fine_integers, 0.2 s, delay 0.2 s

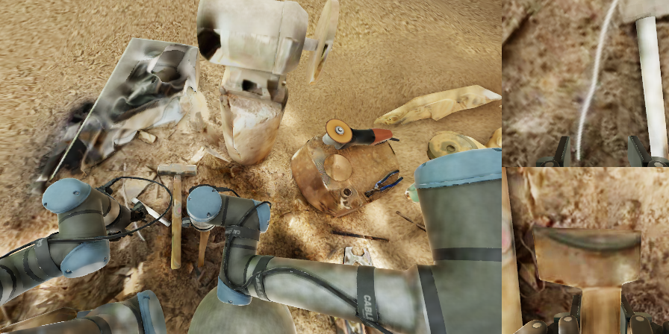R 293 245 46, 3 13 -99, 1 -99 -13, 34. L 304 471 62, -5 -3 -100, 70 -72 -1, 53. Camera 166 129 796, 41 -8 -91, -9 -99 5
29298,24487,4641,-30065,-62,-487,3371,30375,47124,6155,29034,11787,-820,5346

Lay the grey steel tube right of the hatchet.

29370,24035,1573,-30145,-64,-479,49,30314,47103,6111,29030,11785,-848,5351
